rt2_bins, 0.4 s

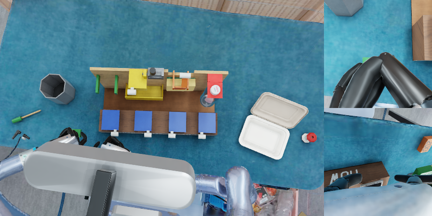R 246 164 85, 31 38 -87, -21 92 33, 58, tips -20 86 127, -34 130 146, -35 76 91, -47 74 74, -60 69 60. L 261 296 86, 45 6 -89, 13 -99 0, 45, tips 10 91 125, 30 123 148, 31 83 91, 43 85 73, 56 79 58. Camera 228 -37 1107, 17 3 -98, 16 -99 0

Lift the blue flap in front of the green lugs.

0 145 133 144 128 128 128 95 128 128 128 128 128 128 128 128 128 128 128 128 128 128 128 128 128 128 128 128 128 185 128 128 128 128 128 128 128 128 128 128 128 128 128 128 128
